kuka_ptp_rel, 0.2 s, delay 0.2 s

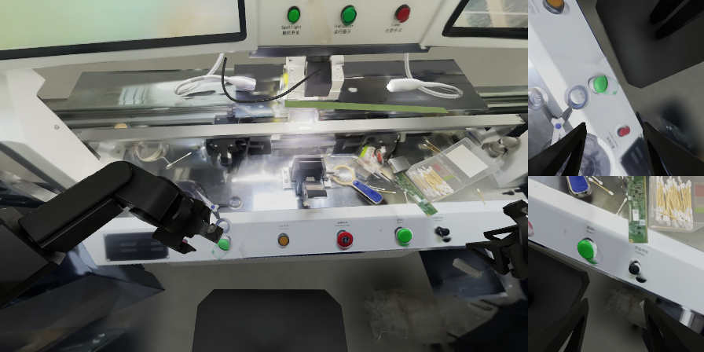R joints 29 45 -20 -89 -37 39 39, 356 -465 111, 46 21 -86, 44 -90 2, 55. L joints 21 -40 -47 99 29 -73 -61, 366 173 111, -11 -23 -97, -91 41 1, 55. Torso joints 20. Base. Camera 217 24 642, 50 0 -87, 0 -100 0

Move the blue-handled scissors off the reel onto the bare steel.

R: GRIP(55.1)
L: GRIP(56.3)
SET_base({forward 10.0, left 0.0, turn_left 0.00})
